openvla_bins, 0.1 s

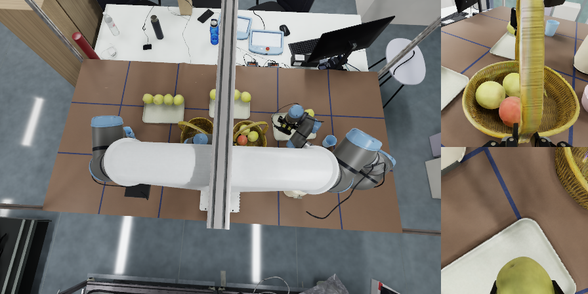R 454 -145 1588, 10 18 98, -87 -45 17, 72. L 89 -40 1535, 68 1 73, 35 87 -34, 22. Camera 1587, 0 -29 -96

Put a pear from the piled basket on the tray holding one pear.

141 118 135 129 129 136 94 128 128 128 128 128 128 0
